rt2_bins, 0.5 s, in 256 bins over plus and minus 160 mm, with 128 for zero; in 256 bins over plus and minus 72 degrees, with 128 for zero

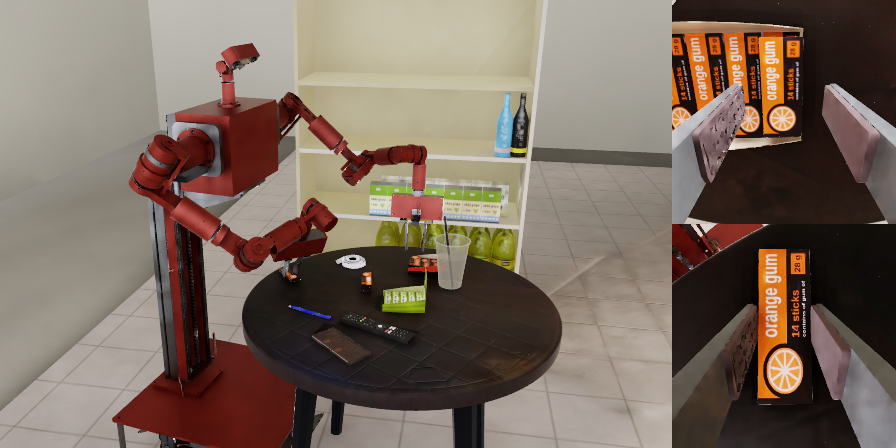R 159 50 20, -38 31 -87, 66 75 -1, 31. L 514 250 80, 2 -14 -99, -99 -15 1, 47. Camera 946 -1676 871, -32 88 -34, 94 34 0

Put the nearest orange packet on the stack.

0 194 132 158 129 128 109 255 128 128 128 128 128 128 127
